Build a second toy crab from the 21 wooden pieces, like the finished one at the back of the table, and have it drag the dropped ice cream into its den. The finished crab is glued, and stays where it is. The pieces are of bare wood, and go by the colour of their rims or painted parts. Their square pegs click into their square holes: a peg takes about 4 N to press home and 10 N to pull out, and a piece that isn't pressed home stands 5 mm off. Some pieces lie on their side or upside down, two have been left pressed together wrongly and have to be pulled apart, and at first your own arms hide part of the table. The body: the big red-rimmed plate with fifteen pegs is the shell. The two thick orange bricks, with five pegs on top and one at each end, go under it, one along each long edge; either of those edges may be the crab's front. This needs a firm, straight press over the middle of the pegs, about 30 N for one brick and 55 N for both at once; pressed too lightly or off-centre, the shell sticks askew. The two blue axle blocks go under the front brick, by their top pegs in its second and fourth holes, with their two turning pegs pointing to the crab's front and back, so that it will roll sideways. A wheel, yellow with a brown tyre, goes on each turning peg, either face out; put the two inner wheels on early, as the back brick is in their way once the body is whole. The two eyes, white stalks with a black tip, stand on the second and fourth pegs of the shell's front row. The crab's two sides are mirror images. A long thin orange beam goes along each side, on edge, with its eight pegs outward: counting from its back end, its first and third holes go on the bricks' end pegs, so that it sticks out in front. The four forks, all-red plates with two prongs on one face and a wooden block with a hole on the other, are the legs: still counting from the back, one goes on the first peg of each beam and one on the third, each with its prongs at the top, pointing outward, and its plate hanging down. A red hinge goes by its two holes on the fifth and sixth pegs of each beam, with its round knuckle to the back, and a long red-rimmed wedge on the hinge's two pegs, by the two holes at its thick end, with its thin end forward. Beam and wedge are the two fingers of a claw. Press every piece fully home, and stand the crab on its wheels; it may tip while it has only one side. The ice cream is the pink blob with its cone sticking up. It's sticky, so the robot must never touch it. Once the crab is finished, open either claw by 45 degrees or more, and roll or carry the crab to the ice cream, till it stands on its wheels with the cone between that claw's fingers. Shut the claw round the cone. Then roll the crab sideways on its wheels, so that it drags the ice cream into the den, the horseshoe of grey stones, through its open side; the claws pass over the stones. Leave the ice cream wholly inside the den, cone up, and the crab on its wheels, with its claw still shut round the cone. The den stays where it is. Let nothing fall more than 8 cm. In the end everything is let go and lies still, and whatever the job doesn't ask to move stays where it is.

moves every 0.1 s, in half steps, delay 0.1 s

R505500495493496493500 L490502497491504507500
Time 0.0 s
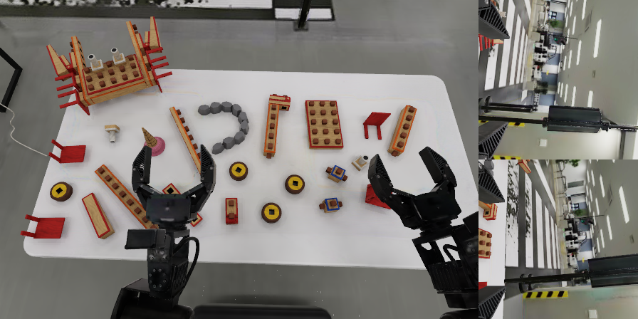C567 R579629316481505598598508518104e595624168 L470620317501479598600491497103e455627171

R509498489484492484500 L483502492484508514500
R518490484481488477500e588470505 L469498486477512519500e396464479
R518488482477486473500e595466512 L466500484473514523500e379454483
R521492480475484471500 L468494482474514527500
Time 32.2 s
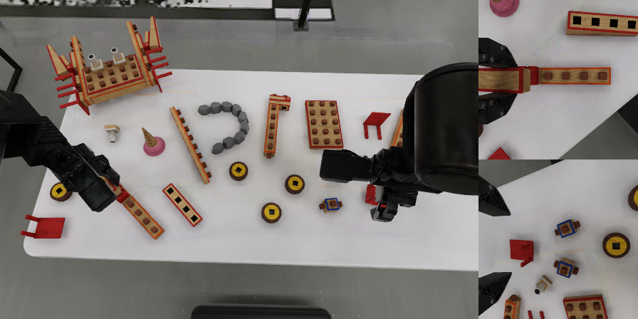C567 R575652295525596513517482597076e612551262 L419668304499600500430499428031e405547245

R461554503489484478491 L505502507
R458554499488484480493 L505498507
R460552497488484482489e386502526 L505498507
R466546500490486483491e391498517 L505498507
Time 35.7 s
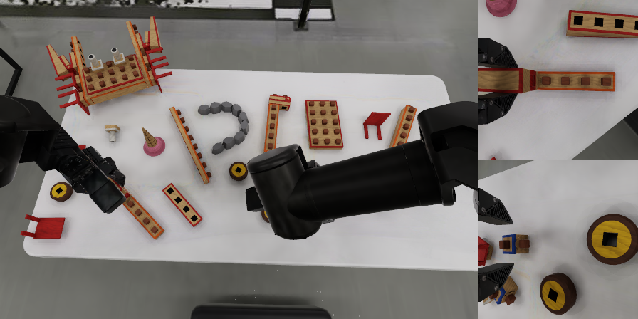C567 R556675295549587506489500599055e571567271 L420673305498600502431500428031e407549247

L496518485
L496516483
L496514485
L496512485
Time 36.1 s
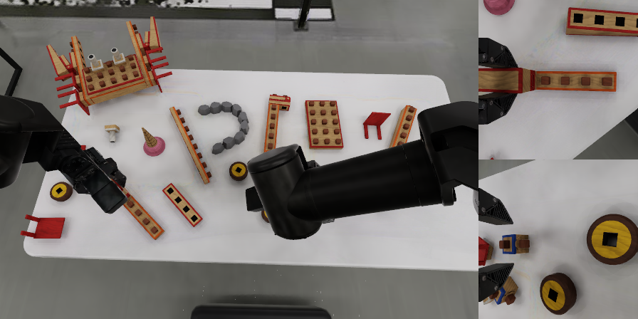C567 R556675295549587506489500599055e571567271 L420674305497600501431499428031e407549248

L499504494
L500496502500500500490
L500496502500500500515
L500498500500500500515
L498500500500500500514
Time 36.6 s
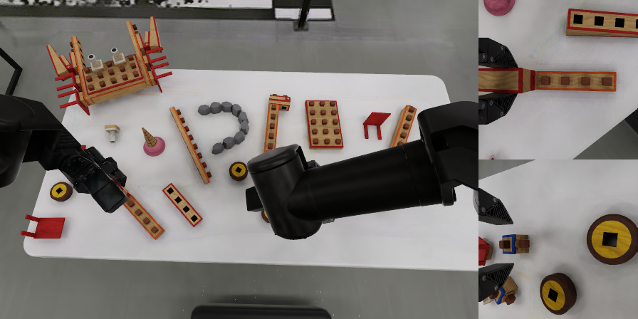C567 R556675295549587506489500599055e571567271 L420674305497600501431499428036e407549248

L498500500500500500506
hold
hold
hold
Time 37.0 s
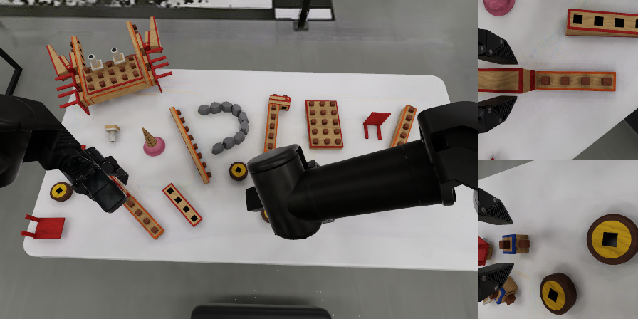C567 R556675295549587506489500599055e571567271 L420673305497600501431499428045e407548248

hold
L500466500
L500432498
L504448502
L504484502
L501502494
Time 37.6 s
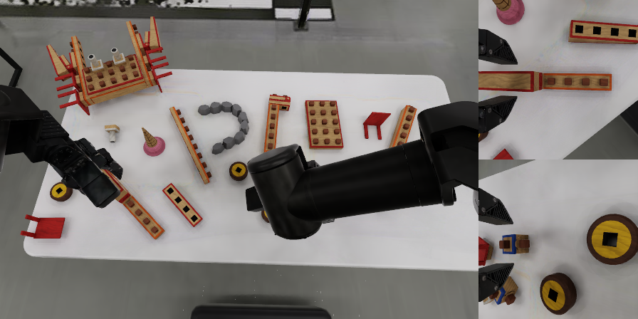C567 R556675295549587506489500599055e571567271 L420665306497600502431499428045e405545245

L500502496
L500502496
L500502496
L500502496
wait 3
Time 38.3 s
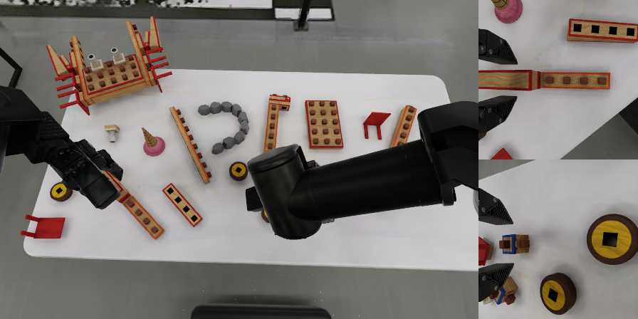C567 R556675295549587506489500599055e571567271 L420665305497600501431499428045e405545244

R510514501500498498500
R518526502
R518524500
R514520502
R512520501
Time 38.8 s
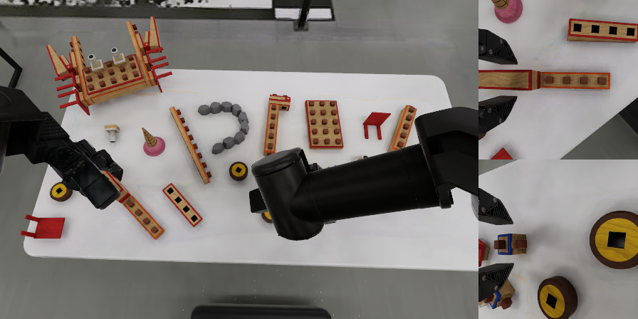C567 R558678296550587506489500599055e571569271 L420665305497600501431499428045e405545244

R512518500
R510516499
R510514501
R510514501
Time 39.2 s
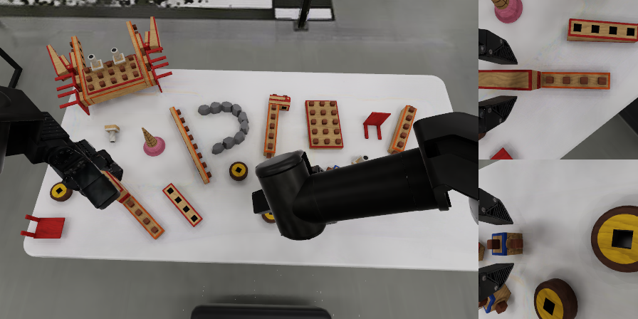C567 R560682296550587506489500599055e572571271 L420665305497600501431499428045e405545244

R508512501
R508512501
R506508501500500498460
R504504500500500498460
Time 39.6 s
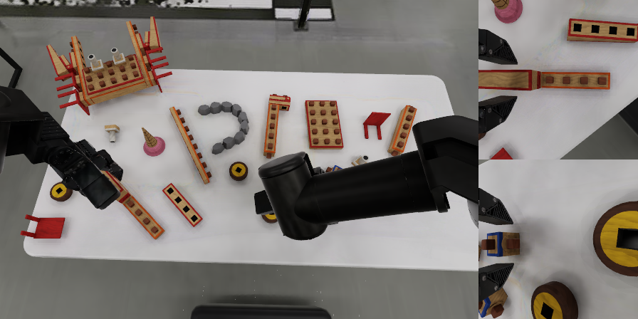C567 R562684296550586506489500599050e572573271 L420665305497600501431499428045e405545244

R500502500500498500460
R500500500500498500470
R500500500500500500470
R500500500500500500470
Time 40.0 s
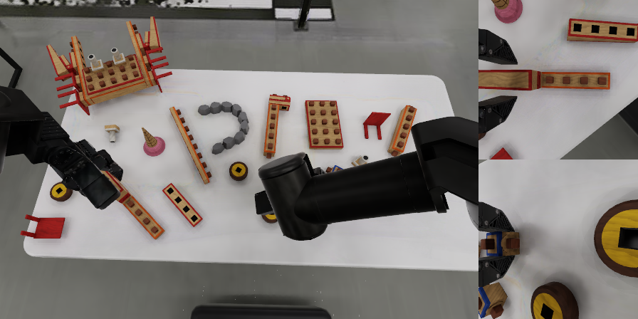C567 R562684296550586506488500599031e573572271 L420665305497600501431499428045e405545244

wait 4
R496480503499500512490 L485492492500508500506
R489460509499502526490 L472486484500516500506
R486460518502504532490 L450490478500524498505
R482476518501504536490 L439496472500530498500
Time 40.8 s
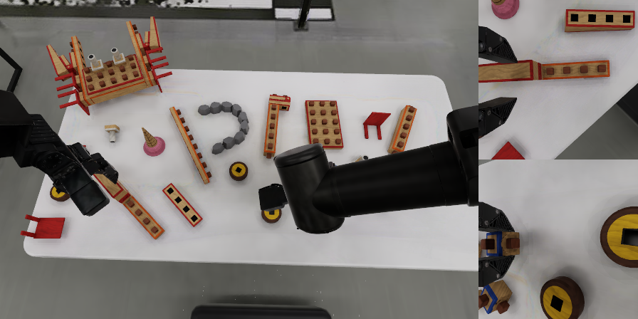C567 R561680297540591505489499599031e581568271 L417664302498600501424499434050e403545242

R487490508501502526490 L450500478500522500500
R491488511501504524490 L454500480500522500516
R481488510500502532490 L445502475500530500516
R492488515501504524490 L451504476500522502513
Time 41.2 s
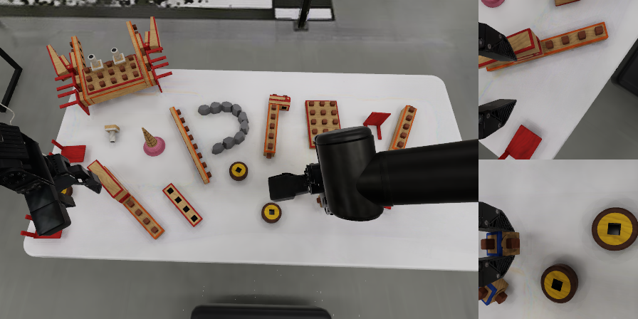C567 R557678298520598505491497600031e595565269 L406664297499600501413500451059e401545239

R492488515501502524490 L453502476500522500511
R482486514502502532490 L445502473500532498508
R496488516501504524490 L450502478500522500506
R492488513501502524490 L454502478500522500509
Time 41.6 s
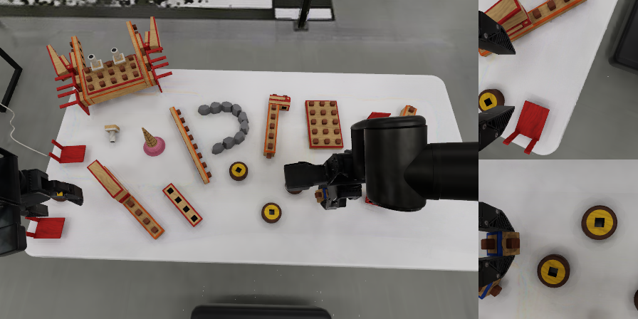C567 R555676301501600505493495600031e608563265 L396665291499600501405499469073e399546236

R486486514500502532490 L445504473500530500507
R496490514501504524490 L455504474498522500506
R494492513501504524490 L457504476498522500507
R484488514500502532490 L445506473500530500506
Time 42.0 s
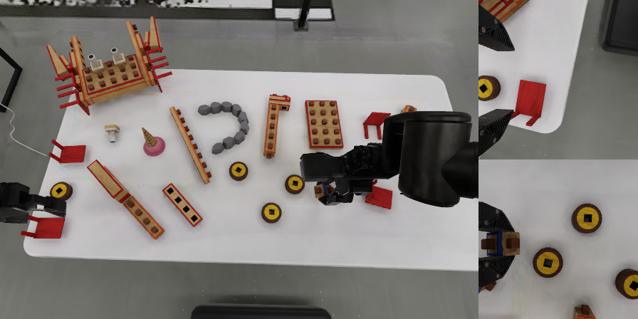C567 R552674302482598505495494600031e618563259 L386666286499600501401499487081e398547234

R498490514499504522490 L457508472500522500500
R496490514499504524490 L485522488500508500500
R484486516499502536490 L496534500500504500500
R493488521499506538490e537538460 L497526496
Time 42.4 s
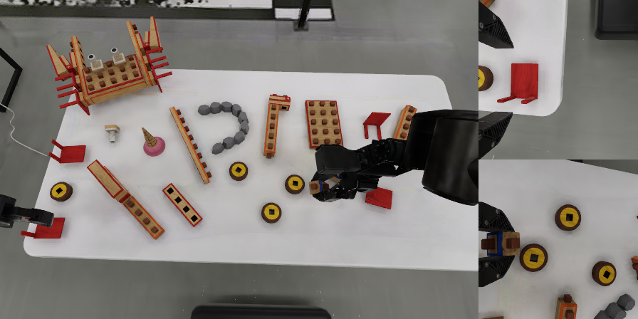C567 R548671304461592504497495600031e624566254 L380670282499600501400499499085e397547231

R492490519497506538490e527542465 L496508498
R488488517497504540490 L500498504
R492490517497504540490 L500498504
R494492517498504536490
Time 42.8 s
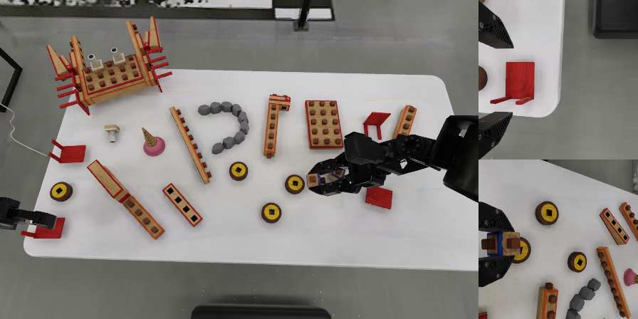C567 R545668308436577503500496600031e629573248 L379672282499600500400499500085e397548233

R496494516496504530490
R495494511497504524490
R493494511499504522490
R493494511499502524490
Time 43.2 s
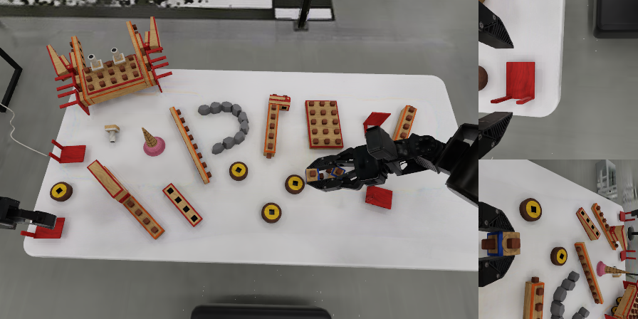C567 R543666310422562504503498600031e628580246 L379672282499600500400499500085e397548233

R493494511497502524490
R497498510498502516490
R501500506499502506490
R501500504
